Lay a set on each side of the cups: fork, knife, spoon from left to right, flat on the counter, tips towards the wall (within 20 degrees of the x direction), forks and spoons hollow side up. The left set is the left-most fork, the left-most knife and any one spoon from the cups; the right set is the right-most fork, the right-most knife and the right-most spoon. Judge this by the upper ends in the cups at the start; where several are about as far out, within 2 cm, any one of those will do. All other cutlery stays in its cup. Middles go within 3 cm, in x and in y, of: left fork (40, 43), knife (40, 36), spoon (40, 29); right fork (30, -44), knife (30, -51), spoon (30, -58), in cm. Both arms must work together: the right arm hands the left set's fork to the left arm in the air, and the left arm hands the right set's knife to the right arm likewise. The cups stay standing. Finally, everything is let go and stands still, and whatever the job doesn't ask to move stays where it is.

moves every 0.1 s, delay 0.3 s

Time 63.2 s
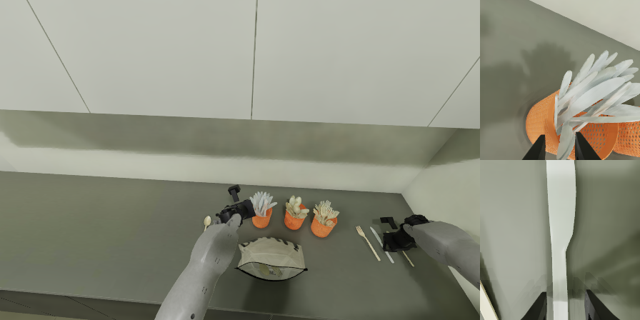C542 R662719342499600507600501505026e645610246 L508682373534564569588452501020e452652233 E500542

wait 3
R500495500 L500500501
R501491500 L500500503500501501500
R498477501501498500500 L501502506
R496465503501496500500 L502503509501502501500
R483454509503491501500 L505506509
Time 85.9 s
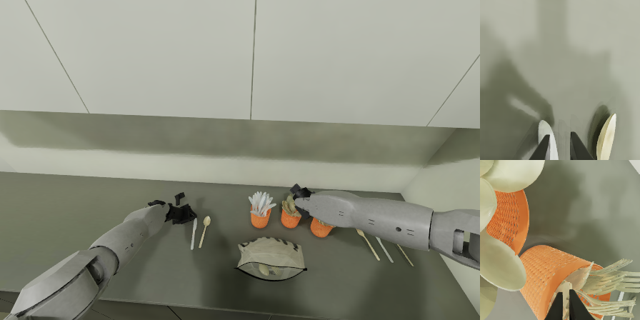C542 R579685372541582540576445535004e627595282 L443718381555577533581442501014e411621268 E500542

R476452510e491436531 L478478497503501502500
R471437515502497503500e491435526 L478470494505503504500
R477445515502497503500e493450518 L486476494504503503500
R486464513503499502500e496471510 L490490496e492484498
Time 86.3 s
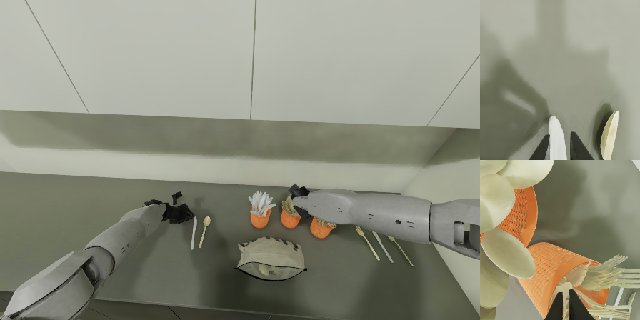C542 R576683370542583538575445536004e626588286 L439716381555577534581442500014e408620267 E500542

R497488504 L495501497e501490502
R502505495 L502500499e505494503
R502509493 L501496503e506495502
R501507494 L501496503e506496502
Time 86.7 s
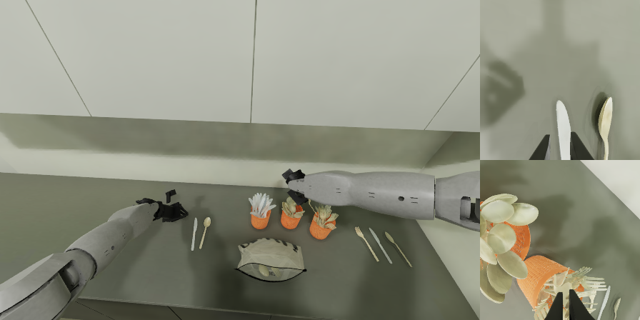C542 R570668380537582543576447537004e627576296 L435712381553577536583444497014e403618266 E500542

R501506494 L501498501e506496502
R501505495 Le506496501
R501502498 Le506496501
Le506496501
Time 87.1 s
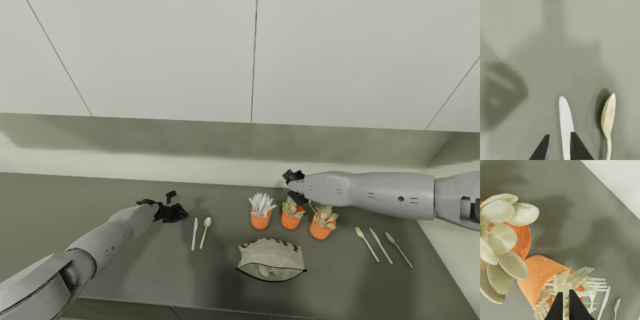C542 R570669379537582542576446537004e627576296 L435712381553577536583444497014e403617266 E500542

Le506496501
Le506496501
Le505496501
Le505496501
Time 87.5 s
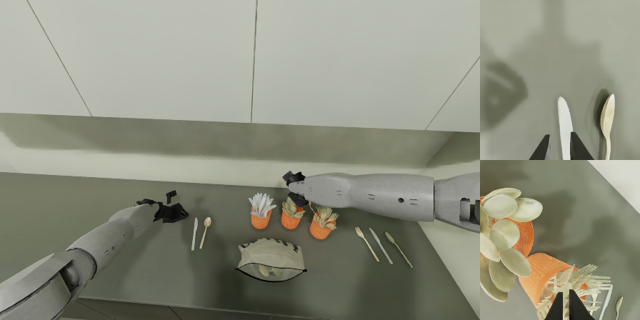C542 R571670378537583542576447537004e627577296 L435712381553577536583444496014e403617266 E500542

L500498500e505496501
Le506496501
Le506496501
Le506496501
R496491500499499503500 L499494494502501501514
R493484501498499505500 L498488489505503503514
R490470503499499506500e509498494 L496480480510506505509
R487458507500499505500e508495495 L487478473512507509500
R474452504499498508500 L487478463514509510509
R483474498498498505500 L492483467511507508509
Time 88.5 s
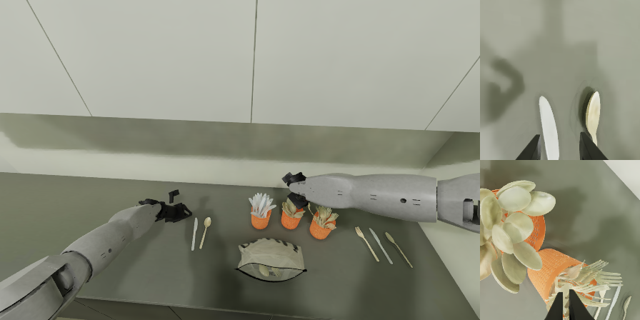C542 R569670376533586539578452540004e628577295 L439708380553576538584446490027e399616263 E500542

R473466500499497508500 L497484462513509509506
R482472504500498505500 L498489469511507508500
R463473502499496511500 L508486456515511509500
R447479498498495516500e490491509 L504485447520512513500
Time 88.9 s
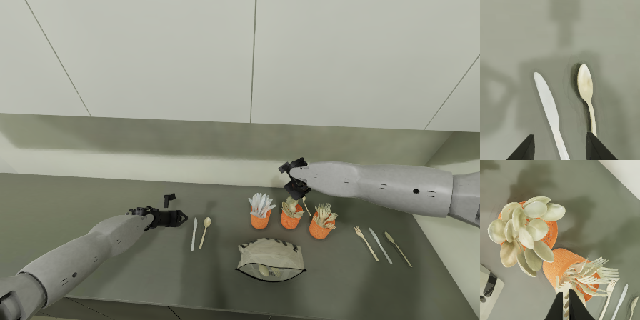C542 R561658376525590536581460543004e630575295 L436700369548574547588461472035e385610250 E500542

R432490491495493521500e487500509 L512485439523516515500
R426495491495491523500 L512494441522515515500e479483461
R427504491495491524500 L515501460518513512500e492496475
R433517486494492522500 L520505474516511510500
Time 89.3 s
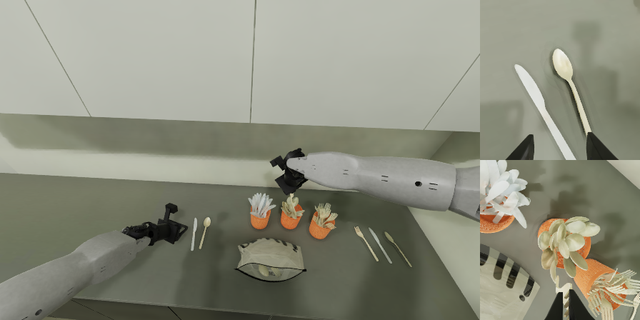C542 R545652374506594533585478548004e628574296 L441694354545568558586485451035e375604238 E500542

R435528483492493521500 L517506486509507505500
R434527484493493521500e474536501 L510505496503503501500
R434526487494493521500e470538500 L504500502
R434529485494493522500 L500498503
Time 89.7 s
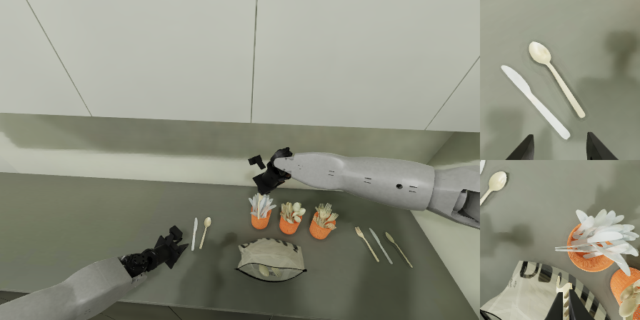C542 R516653370470592524580511559004e621579299 L446695339544561566577513437035e371601229 E500542

R437535484493493521500 L499498502
R438538484493492521500 L499498502
R445541487494493519500e455542492 L499498501
R450543488495494517500e452544488
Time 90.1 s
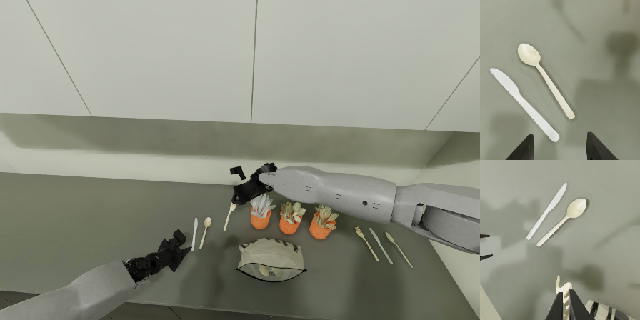C542 R490663365440579512566540564004e610593299 L448696338545560566575514436035e372602229 E500542

R464538489495496513500
R477533492497498507500
R488513496499499503500
R497501504
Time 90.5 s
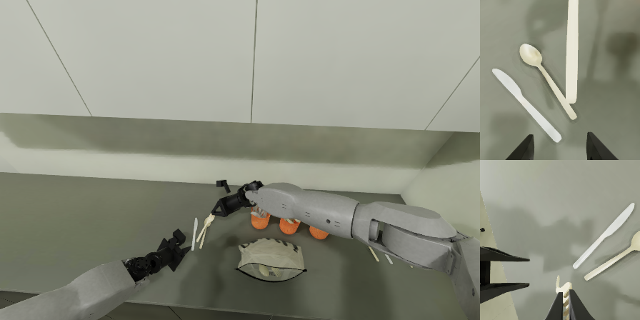C542 R470677360421561500546560565004e595607296 L448696339545560566576514436035e372602229 E500542

R501496506e499503497
R501495505e499503497
R501496504
R501502498
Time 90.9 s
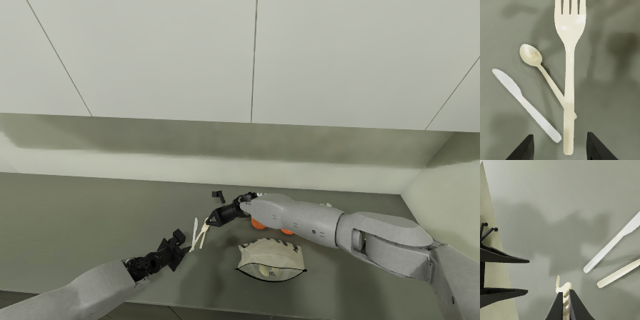C542 R465685357418557496542564565004e588612294 L448696339545560566576514436035e372602229 E500542

R501500500
R500497501
R500498501
hold
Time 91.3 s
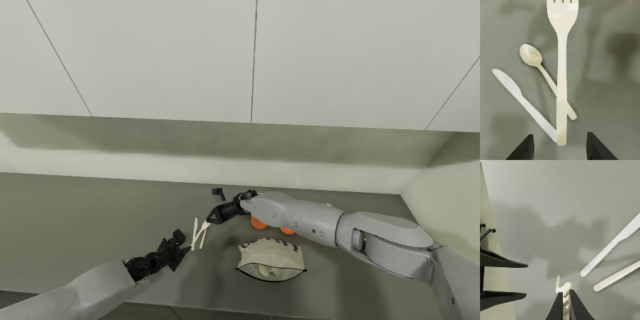C542 R466684358418557497542563565004e588613294 L448696339545560566576514436035e372602229 E500542

hold
hold
L503500503501500499500
L505502505502500498500
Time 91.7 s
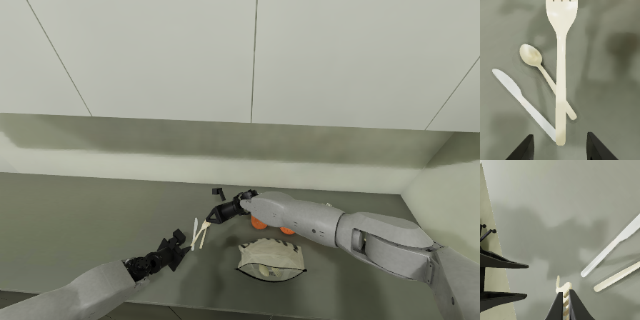C542 R466683358418557497542563565004e588613294 L448696339545560566576514436035e372603229 E500542

L510506511503500497500
L514509514504500495500
L516511516503500496500
L515511515502500497500
L512507513
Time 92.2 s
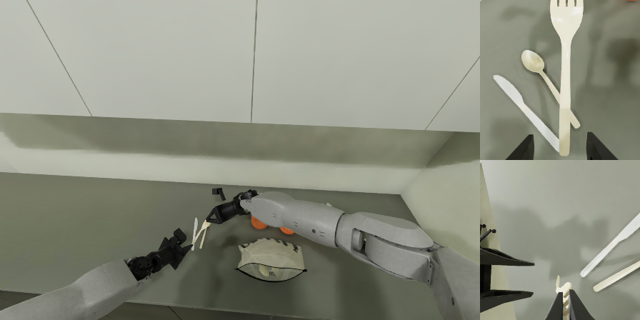C542 R466683358418557497542563565004e588613294 L449697342547556568576514437035e374605230 E500542

L509504511
L506502506
L503501503
hold
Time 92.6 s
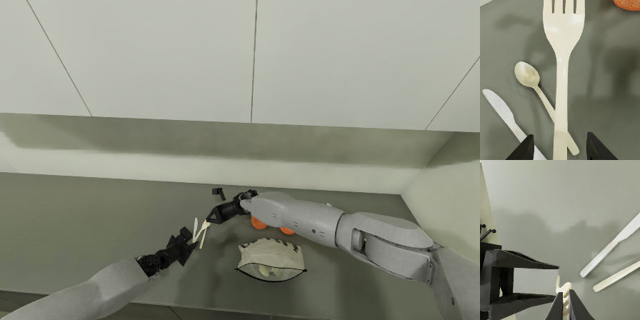C542 R466683358418557497542563565004e588613294 L454701347548553570576513437035e379611233 E500542

hold
L500499500500500501495
L500499500500500501495
L501498500500500500492
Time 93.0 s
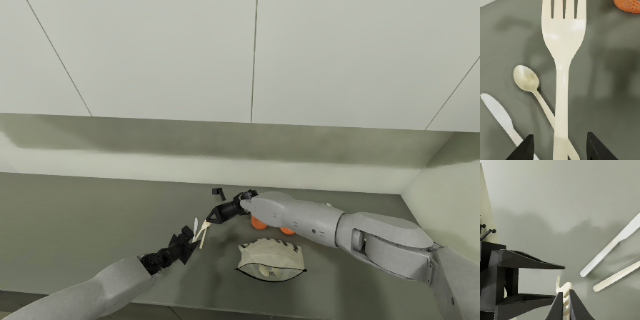C542 R466683358418557497542563565004e588613294 L455702348549552570576513437035e380612234 E500542

L501498501500500500492
L501499500500500500492
L501499500500500500492
L500498500500500500492
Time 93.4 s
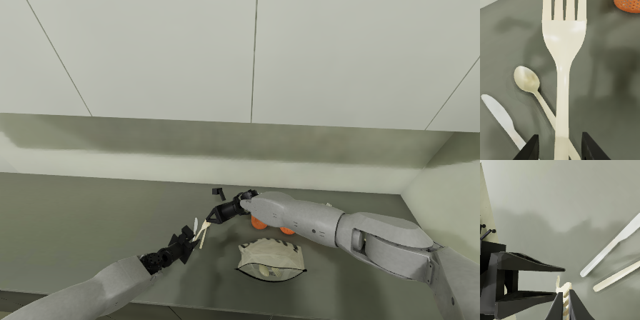C542 R466683358418557497542563565004e588613294 L455702348549552570576514437026e380612234 E500542

L500499500500500500492
L500499500500500500494
L500499500500500500495
L499498500500500500495
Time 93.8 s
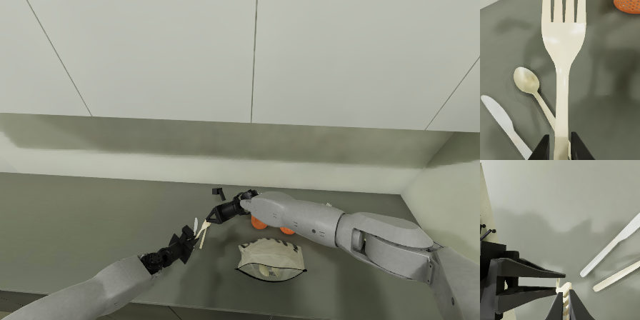C542 R466683358418557497542563565004e588613294 L455702348549552570576514437013e380612234 E500542

L499499500500500500495
L499499500500500500495
L499499500500500500495
L499499500500500500506
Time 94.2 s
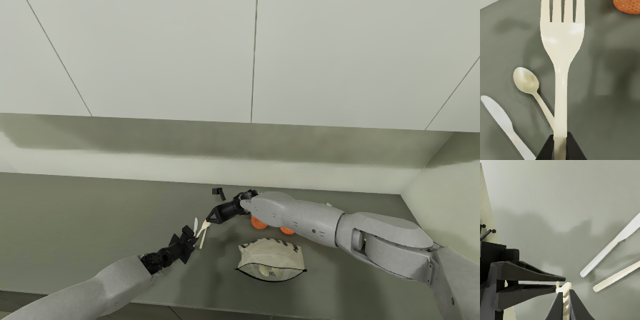C542 R466683359418557497542563565004e588613294 L455702348549552570576514437007e380612234 E500542

hold
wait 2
R500499499500500500526
R500498500500500500526
R500498499500500500518
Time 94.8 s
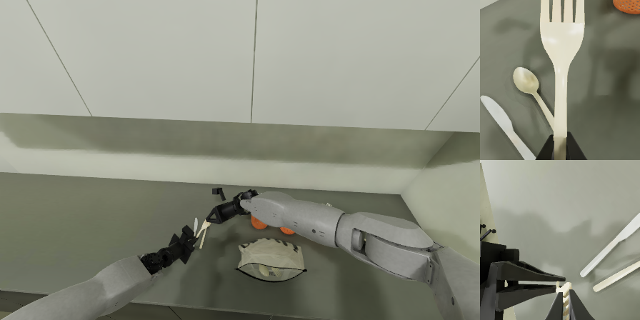C542 R466683359418557497542563565004e588613294 L455702348549552570576514437007e380612234 E500542

R500499500 L501498500
L501498500
L501498500
L501498499
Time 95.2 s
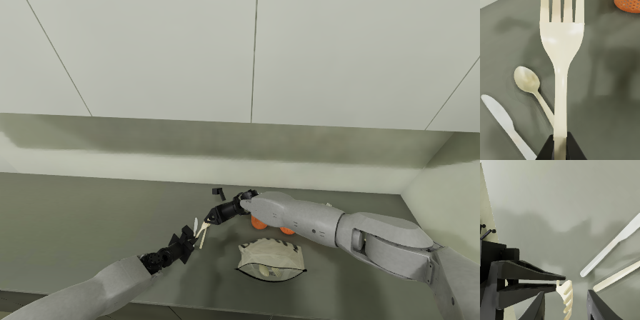C542 R466683358418557497542563565029e588613294 L455702348549552570576514437007e380612234 E500542

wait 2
R504496500
R508493500
R520487497500502500500 L500498500
R530482496500505500500 L499498499499499500500
R541481481500510501500 L493495496494495501500
R545488471500512500500 L487492492489491502500
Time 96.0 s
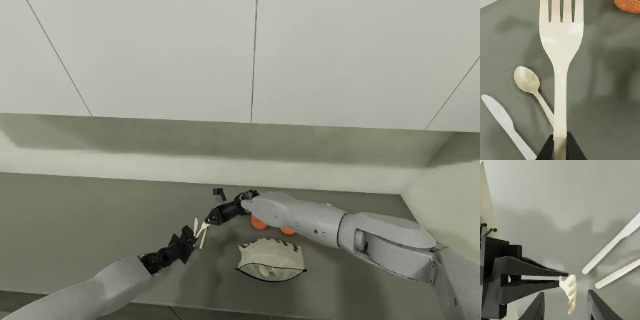C542 R467682357418557497542563565029e591613293 L455702348549552570576514437007e380612234 E500542

R536494470499509500500e548511466 L487491495493494502500
R534499460498510500500e547514459 L479492498489490503500
R524501468499509500500 L484497499490492502500
R524499459499509501500 L482494498486489502500
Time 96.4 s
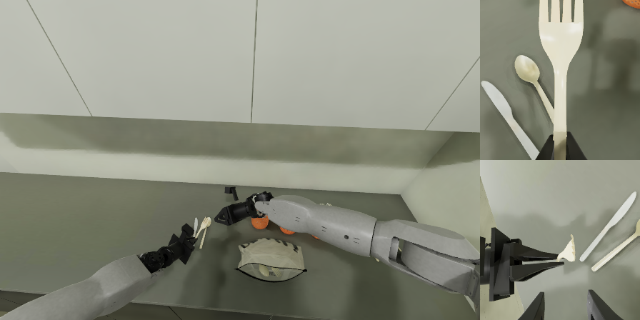C542 R479675353418557507549563561029e607613287 L454700347543559568580509441007e378610234 E500542

R520499473500507500500 L487494500491492502500
R523497460499509501500 L481495506486488503500
R521500477499508499500 L487497506491492502500
R522498460498509501500e528506461 L484498509486488502500
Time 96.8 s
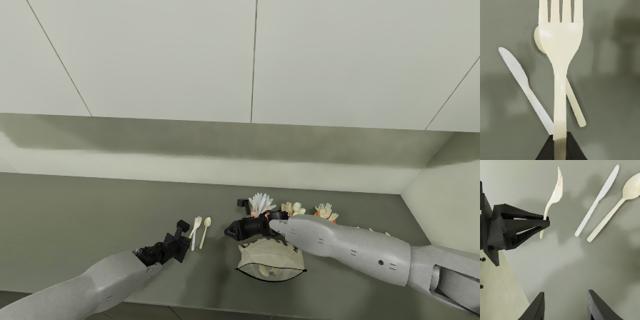C542 R489675340420557517556563554029e622617274 L447700345533571563587503452008e376608233 E500542

R518501475500507500500e519505470 L491498507491492501500
R520499458500510501500e525505459 L487504510485488502500
R528504449499513500500 L480507515481484503500
R525505455498511500500 L478515519476480504500e529522529
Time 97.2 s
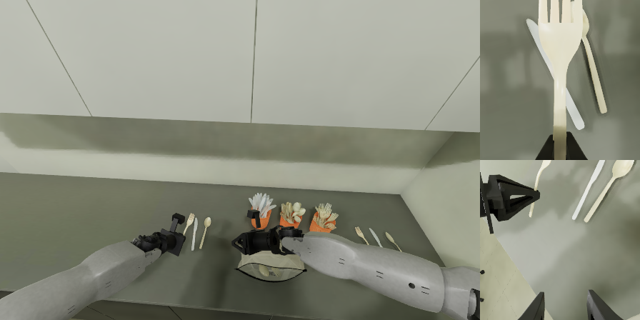C542 R496674330422557526562563547029e632618264 L440700347521582554594499465008e377607236 E500542

R517505468498507500500 L482517524477480504500e536523536
R508502489500504499500 L491529518479483502500
R502496499 L496534515483486501500
R500496503 L499530510490492501500
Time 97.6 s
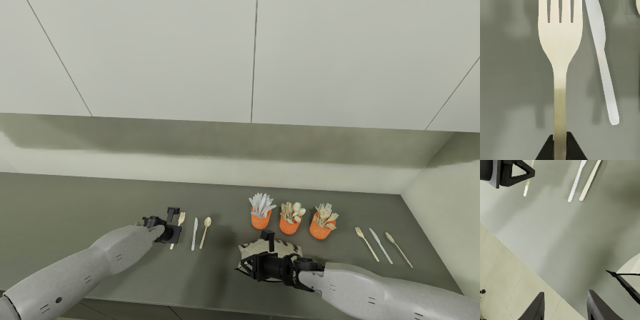C542 R505676313427558536568564536029e641619250 L430704352506595532599498489008e383612243 E500542

R500496504 L502526505495496500500e516500522
R500496504 L503517502e505492516
R500496504 L496507506
R500497503 L494497511
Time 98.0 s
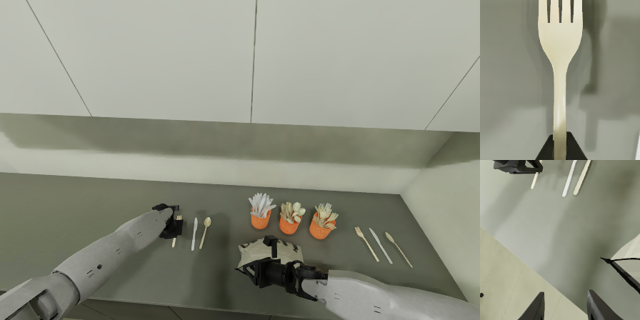C542 R506676311428558537569564535029e642619247 L428717356500599512600499506008e396620254 E500542

R500498501 L498499506
R500498501 Le497489509
R500498501 Le496487510
R500498500 L499495504
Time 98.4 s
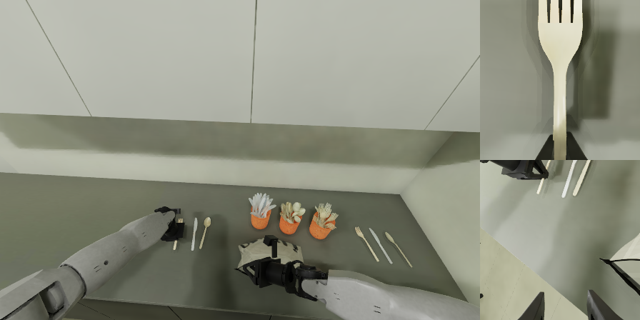C542 R507676312428558538569563535029e642619247 L427721356500599511600500507008e397618258 E500542

R500498500 L496492508
L496496503500499500515
L497498500500500500515
L498499500500500500511
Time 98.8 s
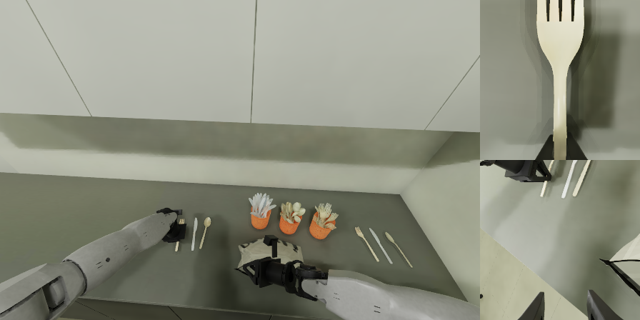C542 R507676312428558538569563535029e642619247 L429722356500599511600499506008e397616260 E500542

L498499500
hold
hold
hold
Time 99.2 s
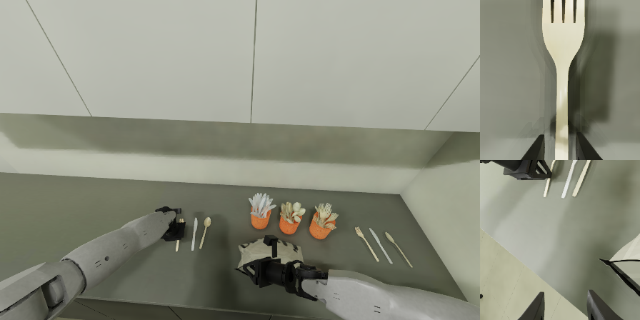C542 R507676312428558538569563535029e642619247 L428722357500599512600499507021e396616260 E500542

hold
L500494500
L500490499
L500478499
L500468499e482479501
L500459499e478473501
L496452503
L496458506
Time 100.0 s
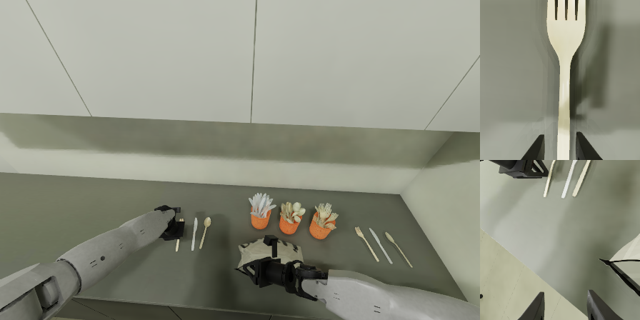C542 R507676312428558538569563535029e642619247 L428718356500599511600499507021e394614260 E500542

L499469503
L501486499e492483505
L503496497e495484508
L501495502
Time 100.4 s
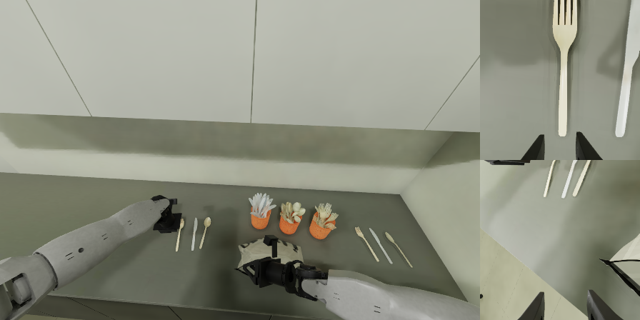C542 R507676312428558538569563535029e642619247 L427702357500599513600499508021e387606259 E500542

L500490508
L500493506
L501497501
hold
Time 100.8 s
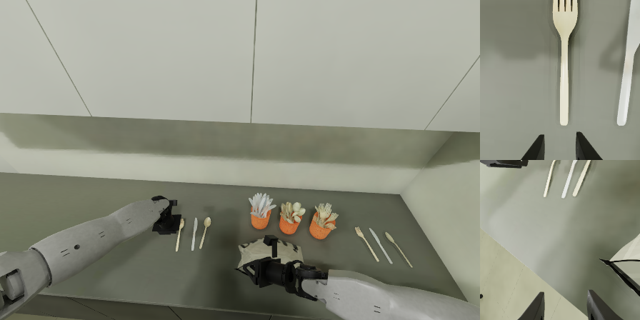C542 R507676312428558538569563535029e642619247 L427702355500599511600500506021e385602261 E500542

hold
hold
hold
hold
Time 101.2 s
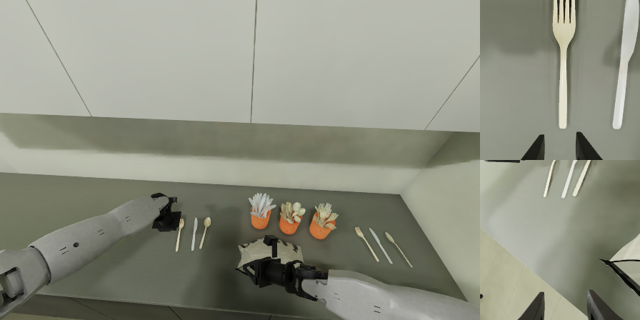C542 R507676312428558538569563535029e642619247 L427700356500599512600499506021e385602261 E500542

R507498506498499499500
R515497513497499497500
R532494529496500493495
R547494541494501490495
R557495548493504486492
R560494551494506485495e509482509
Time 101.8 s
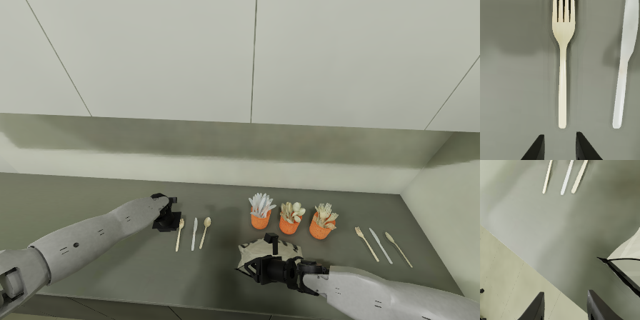C542 R509676314428561534570563534029e643617249 L428700356500599512600499506021e385602261 E500542

R557494549494507484500e504488509
R556498545493510482500
R554501543492512481500
R552498547494514482500
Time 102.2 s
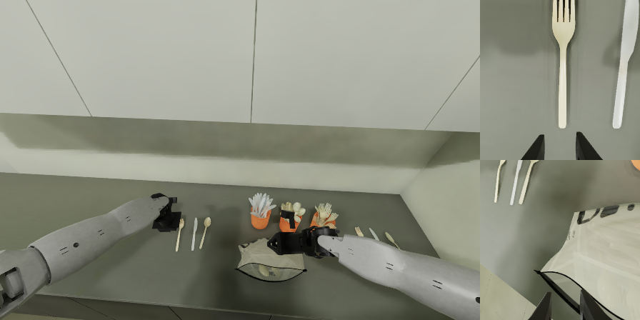C542 R528674330441574531580553526020e647610252 L428700356500599512600499506021e385602261 E500542

R551499550495517481500
R549502549495520481500
R536509540495518485500
R526513532497515489500
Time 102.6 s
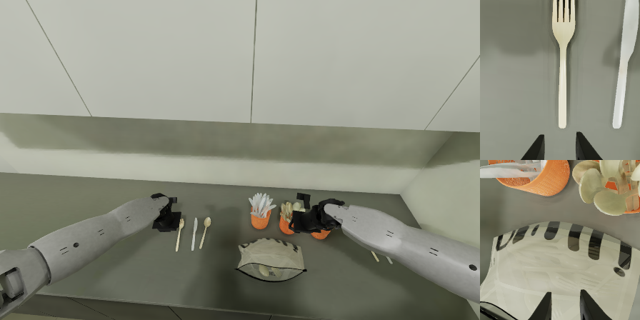C542 R554675350473591530596528503019e646606260 L428700356500599512600499506021e385602261 E500542

R514513522499508494500
R510510519500505496500e492486520
R506511514500503498500e493492513
R501509508
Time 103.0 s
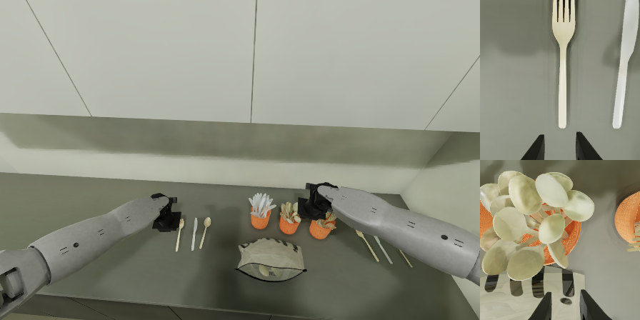C542 R567681362497596528598509481019e640604269 L428700356500599512600499506021e385602261 E500542

R498507504
R498505502
R500504500
R500503498
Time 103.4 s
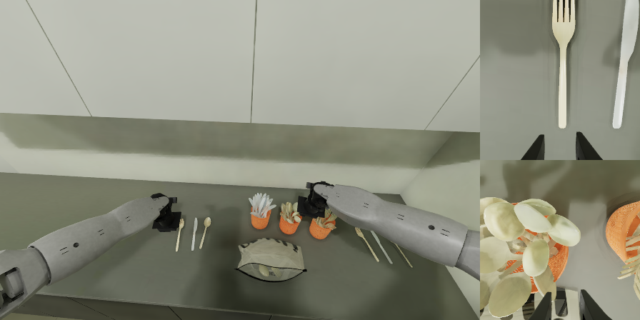C542 R570685367501596528597506477019e638601274 L428700356500599512600499506021e385602261 E500542

R500502497
R500502498
R501502498
R500502498
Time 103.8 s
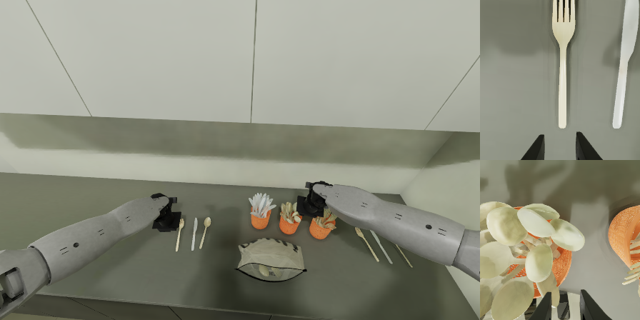C542 R569685368501596528597506477019e637602275 L428700356500599512600499506021e385602261 E500542

R500502498
R500501498
hold
R501502500499501500500
R501504501499502500500
R502509502497505500500
R501513502496506501500
R500516502497505501500
R500519501497503501500
R500519500
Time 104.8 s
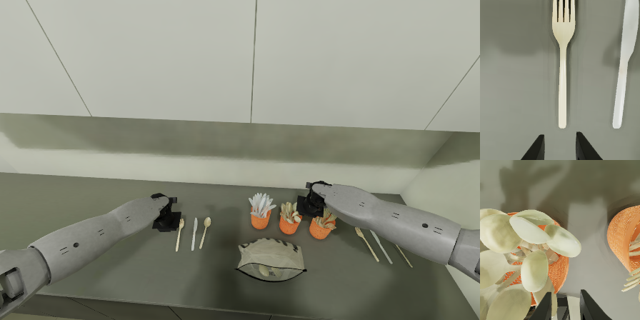C542 R570687369502596526596506473019e636603275 L428700356500599512600499506021e385602261 E500542

R499519500
R499517500
R499516500
R499514498
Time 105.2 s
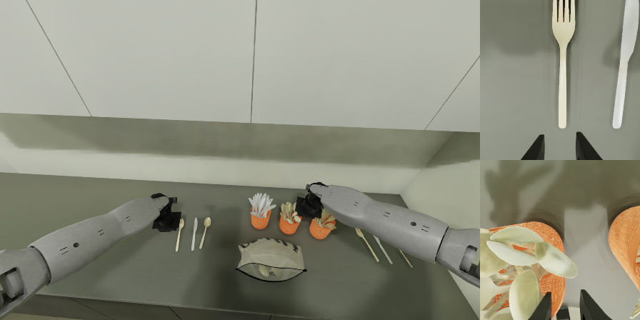C542 R571693371502597524595506469019e632605277 L428700356500599512600499506021e385602261 E500542

R499511498
R499507497
R499505497
R499503496
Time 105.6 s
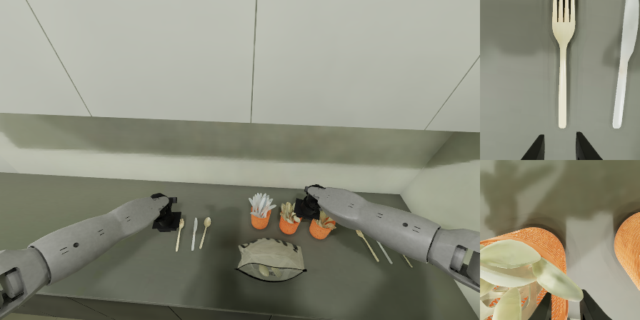C542 R571698373502597524595506469019e630607277 L428700356500599512600499506021e385602261 E500542

R499503496
R499502496499500500495
R500503496499500500495
R499502497500500500493
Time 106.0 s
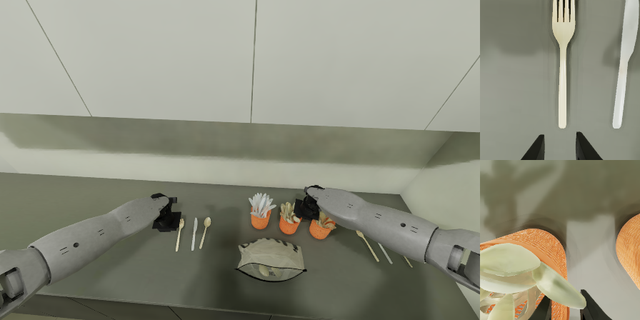C542 R571699373502597524595506469019e629607278 L428700356500599512600499506021e385602261 E500542

R499500498500500500494
R500499499500500500495
R501498500500500500495
R501498500500500500495
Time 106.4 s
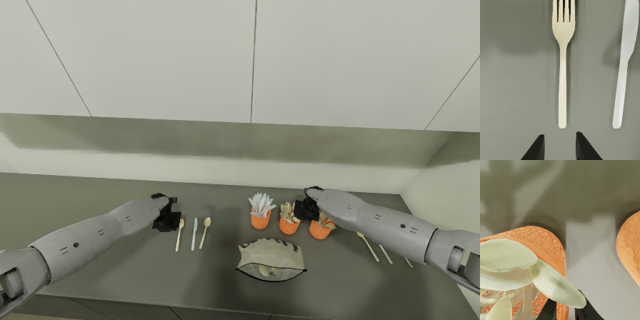C542 R571700372502597523595506469010e629608277 L428700356500599512600499506021e385602261 E500542

hold
hold
R500498500500500500506
R499498501
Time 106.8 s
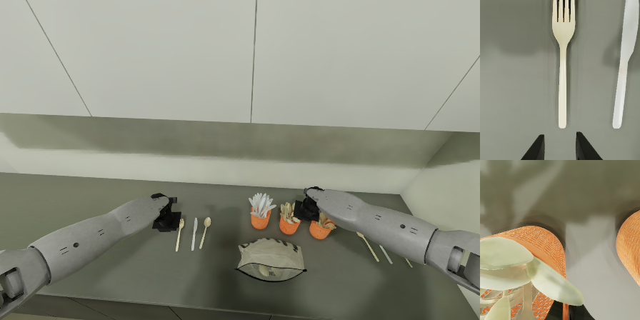C542 R571700372502597523595506469004e629608277 L428700356500599512600499506021e385602261 E500542

R500499501e498503498
R500497501
R500498499
R500496499
R500495500
R500495501
R501495501
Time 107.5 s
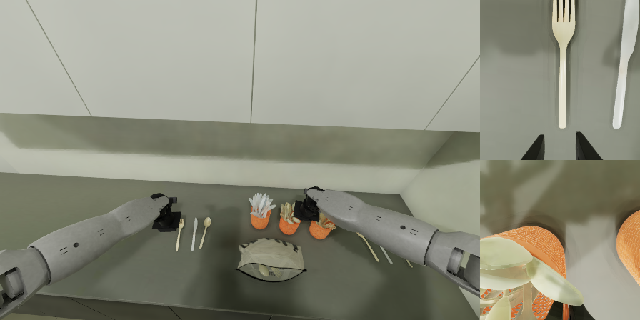C542 R571700371502597523595506469004e629609277 L428700356500599512600499506021e385602261 E500542

R501496502
R501496502
R500496502
R500496502
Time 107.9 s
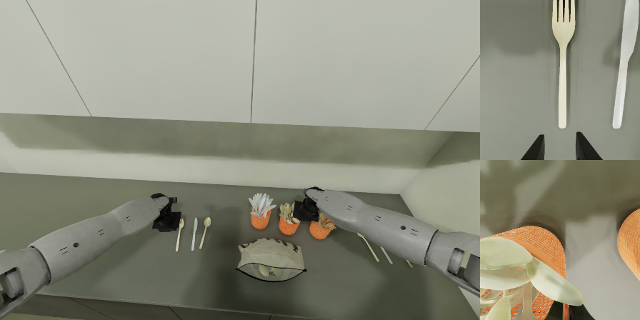C542 R570700371502597523595505470004e629608277 L428700356500599512600499506021e385602261 E500542

R501497502
R501497501
R500498501
R500498501
R500498501
